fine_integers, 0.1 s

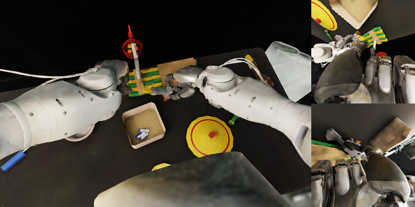R 553 -100 41, -2 41 -91, -100 -5 0, 27, tips -54 -73 200, -51 -110 200, -28 -75 100, -8 -78 94, 10 -86 82. L 545 54 167, 7 -18 -98, 99 13 4, 14, tips -44 84 192, -43 105 192, -26 77 97, -6 80 93, 13 86 84. Camera 180 34 788, 41 -8 -91, -20 -98 0
55342,-9991,4094,-20409,19343,4408,2691,-5401,-7264,19951,-5145,-10970,20014,-2832,-7472,9959,-836,-7800,9368,989,-8586,8179,54511,5369,16654,19620,22284,-1352,1389,-4367,8384,19219,-4261,10529,19183,-2587,7718,9730,-558,7953,9314,1320,8626,8391

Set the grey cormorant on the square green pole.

55359,-9985,4113,-20415,19337,4400,0,-5410,-7237,19958,-5144,-10966,20013,-2832,-7473,9959,-843,-7809,9358,989,-8588,8178,54517,5374,16658,19600,22287,-1338,1615,-4358,8411,19206,-4253,10504,19172,-2587,7718,9730,-559,7954,9313,1316,8633,8385
